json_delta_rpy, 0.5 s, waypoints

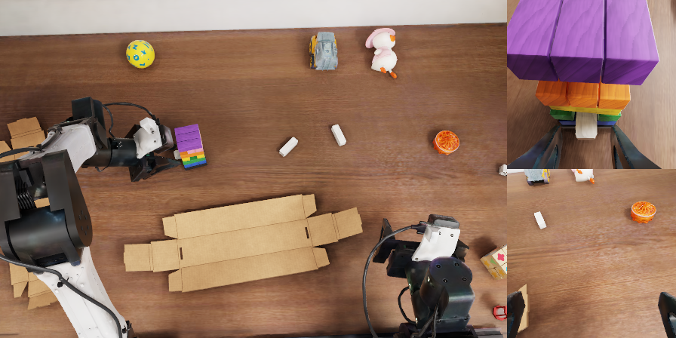R 212 -267 116, 88 -11 -47, -15 -99 -4, 100. L 408 190 38, 18 -78 -59, -97 -23 1, 38. Camera 33 30 896, 37 -1 -93, -3 -100 0

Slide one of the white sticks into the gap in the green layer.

{"right": {"position": {"x": 0.0, "y": 0.0, "z": 0.1}, "rotation": {"roll": 0.0, "pitch": -0.1, "yaw": 0.0}}, "left": {"position": {"x": -2.3, "y": 14.8, "z": -2.0}, "rotation": {"roll": -0.1, "pitch": 0.0, "yaw": 0.1}, "grip": 0.39}}
